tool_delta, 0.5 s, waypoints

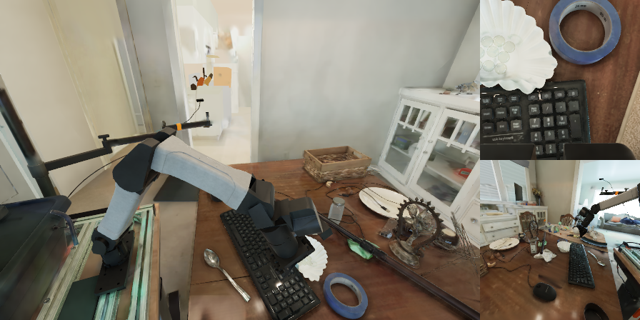R 104 486 308, 44 89 10, 33 -5 -94, 0. Camera 609, -1 45 89, 100 1 0

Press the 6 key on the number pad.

R484508523501494501500
